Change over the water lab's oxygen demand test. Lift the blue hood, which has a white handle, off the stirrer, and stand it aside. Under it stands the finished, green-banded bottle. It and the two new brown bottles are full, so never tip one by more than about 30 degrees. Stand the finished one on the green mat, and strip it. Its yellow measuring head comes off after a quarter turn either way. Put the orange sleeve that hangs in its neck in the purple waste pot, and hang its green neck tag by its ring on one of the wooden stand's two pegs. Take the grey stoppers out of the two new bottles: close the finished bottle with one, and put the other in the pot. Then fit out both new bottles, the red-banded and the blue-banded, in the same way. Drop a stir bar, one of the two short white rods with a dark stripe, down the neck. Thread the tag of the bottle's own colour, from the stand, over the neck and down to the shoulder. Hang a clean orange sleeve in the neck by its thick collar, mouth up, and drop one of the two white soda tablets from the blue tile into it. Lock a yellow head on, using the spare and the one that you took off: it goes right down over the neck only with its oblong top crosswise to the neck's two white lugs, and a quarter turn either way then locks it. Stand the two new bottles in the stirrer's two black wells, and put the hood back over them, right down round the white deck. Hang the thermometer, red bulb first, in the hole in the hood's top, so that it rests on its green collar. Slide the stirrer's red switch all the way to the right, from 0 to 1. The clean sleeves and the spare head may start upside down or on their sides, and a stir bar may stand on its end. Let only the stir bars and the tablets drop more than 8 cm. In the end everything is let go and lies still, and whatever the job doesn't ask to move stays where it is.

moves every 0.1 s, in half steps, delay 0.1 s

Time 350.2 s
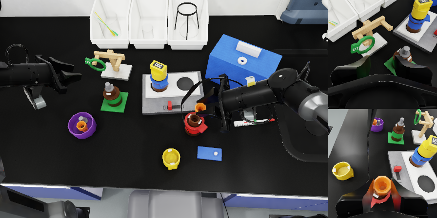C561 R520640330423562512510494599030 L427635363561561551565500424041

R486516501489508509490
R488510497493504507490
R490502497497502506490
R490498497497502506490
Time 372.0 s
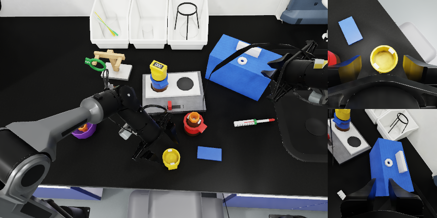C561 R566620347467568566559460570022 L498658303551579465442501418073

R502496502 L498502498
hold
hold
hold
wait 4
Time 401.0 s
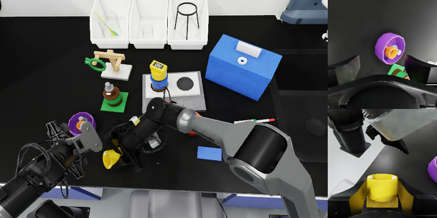C561 R454659300430562464454501589052 L427653311480580556461441571078

hold
R518492522516502497490
R534486543532504493490
R563488581561502487490
R584496611581502483490
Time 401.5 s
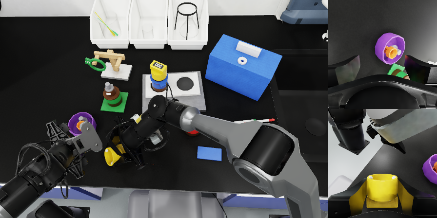C561 R457656303431566470454493588052 L427653311480580556461441571078

R600498628595498479490
R606494635602494477490
R606480635604488477490
R604466633606484474490
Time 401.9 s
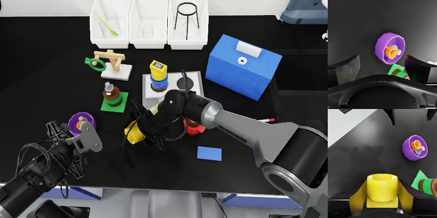C561 R473653319439579501448460575052 L427653311480580556461441571078

R599452624606480474490
R595438618608478472490
R588428605608474472490
R583418595608472470490
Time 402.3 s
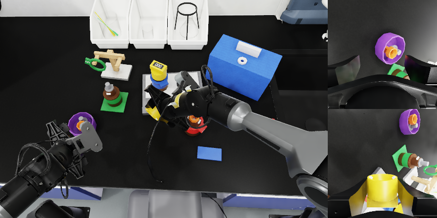C561 R489645334447578533434438543052 L427653311480580556461441571078

R576416582608470468490
R569414570607468466490
R557422553605464464490
R548426540605462464490
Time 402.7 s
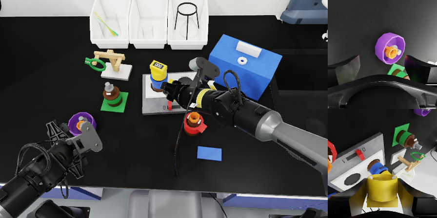C561 R503635343452565559420440502052 L427653311480580556461441571078

R536446521601458463490
R524460504599454465490
R514484481589452468490
R507500463582450471490
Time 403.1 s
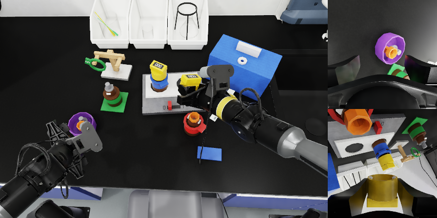C561 R513631343451547574413465465052 L427653311480580556461441571078

R498520450568452478490
R491534443557454483490
R483532447543462490490
R482530453534468497490
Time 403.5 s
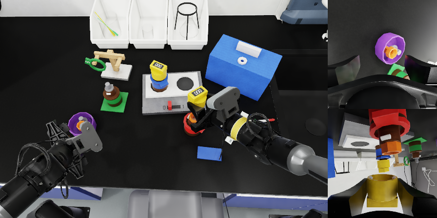C561 R518638335443536574419492442052 L427653311480580556461441571078

R481526470524476502490
R484522481518482504490
R481506490515486507490
R477494492513488509490
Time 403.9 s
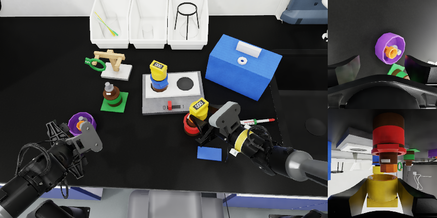C561 R520645331440534572423500436052 L427653311480580556461441571078

R475488494513488511490
R476486496513488511490
R474486496513488511490
R476486496511488511490
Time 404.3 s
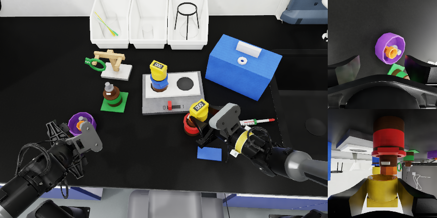C561 R520645330439534572424501435052 L427653311480580556461441571078

R476488496511488511490
R476488496511490511490
R473488494511488511490
R473486494511488511490
R473486494511488511490
R473488494511488511490
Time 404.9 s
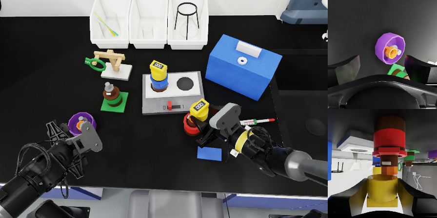C561 R520645331440534572423501436052 L427653311480580556461441571078

R473488494511488511490
R473486494511488511490
R473486494511488511490
R473486494511488511490
R473486494511488511490
R473486494511488511490
R473486494511488511490
R475484494511488511490
R479480494511490509490
R486480495509494509490
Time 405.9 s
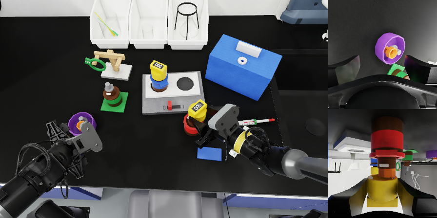C561 R518646330437533571425501434052 L427653311480580556461441571078

R488480499509496509490
R490478499509496509490
R490476501509496509490
R490476501509496509490
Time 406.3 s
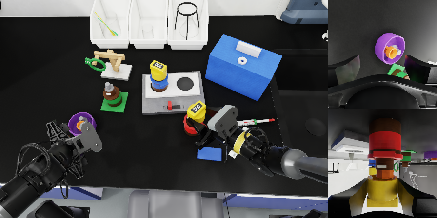C561 R518647330437533570426501433052 L427653311480580556461441571078

R490476501509498509490
R490476501509498509490
R490476501509498509490
R492476501509498509490
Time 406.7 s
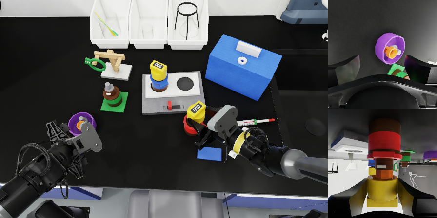C561 R518647330436533570426501432052 L427653311480580556461441571078

R492476503509498509490
R492476503509498509490
R492476503509498509490
R492476503509498509490
R492476503509498509490
R492478503509498507490
R494484501507498505490
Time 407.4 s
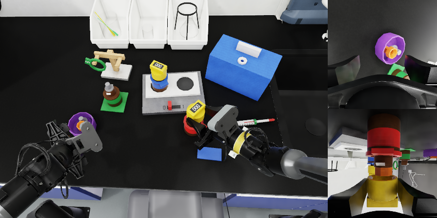C561 R517645330435530570427501432052 L427653311480580556461441571078

R498492500
R498496500
hold
hold
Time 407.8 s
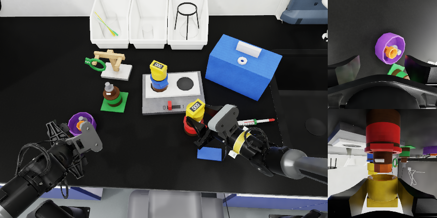C561 R517644330435528570427501432052 L427653311480580556461441571078

hold
hold
R500510498500498502490
R498522496500496500490
R499532494500494500490
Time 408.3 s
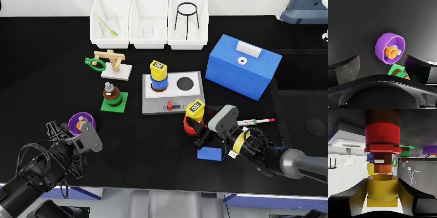C561 R517645330434527570427501431052 L427653311480580556461441571078

R499530494500494500490
R500520496
R500516498
R500514500
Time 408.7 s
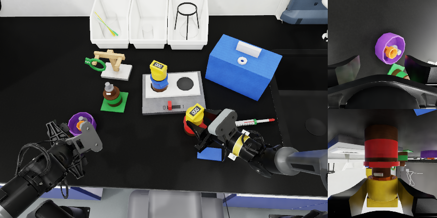C561 R517650329433528568429500430052 L427653311480580556461441571078

R500516500
R502518500
R502522498
R502518498
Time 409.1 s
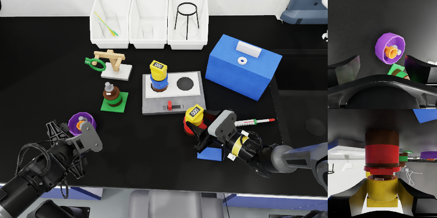C561 R517652330432527568429500429052 L427653311480580556461441571078

R502508500
R502506498
R502504498
R502504498
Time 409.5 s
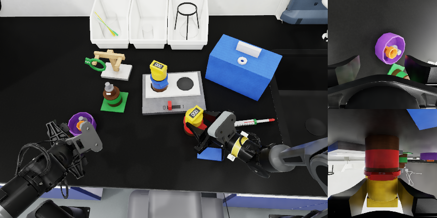C561 R516653330432526568429500429052 L427653311480580556461441571078

R502504498
R502504498
R502504498
R502504498
R502504498
R502504498
R502504498
R502504498
R502504498
R502504498498502498528
R502504500498502498528
R500504500498500500524
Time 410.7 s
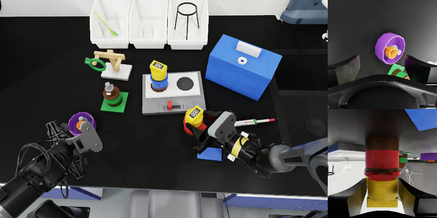C561 R517654329432528568429500430065 L427653311480580556461441571078

R496494502502498502505
R494488503
R494488503
R494490503
R500474496
R507460489504498504500
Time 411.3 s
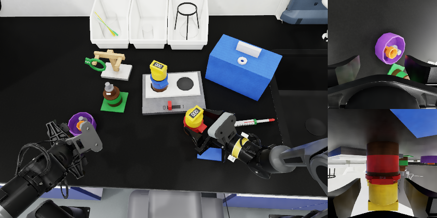C561 R518655329433530568429500430079 L427653311480580556461441571078

R516448480
R524446476502500502500
R545464466495512486500
R563482458485522471500
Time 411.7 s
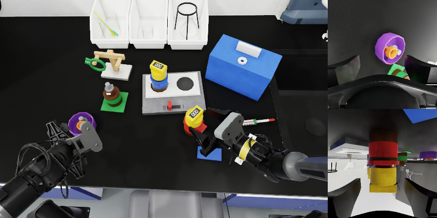C561 R521648325434529569428502430079 L427653311480580556461441571078

R569492464477530462500
R568496472468532461500
R550480479462524461500
R531460483459516466500
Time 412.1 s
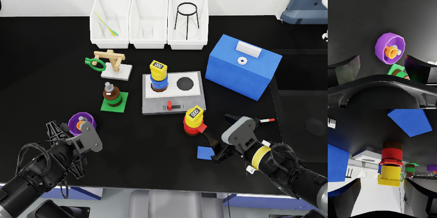C561 R532646319453550573420510441079 L427653311480580556461441571078

R499444490451502464500
R475438490442492463500
R446452505436482464500
R434474522436478462500
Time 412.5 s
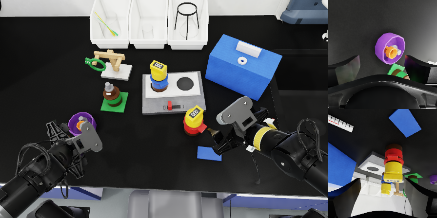C561 R533636318467574558420510441079 L427653311480580556461441571078

R453498518455484472500
R476508506474490484500
R494510497487496493500
R498506496493496495500
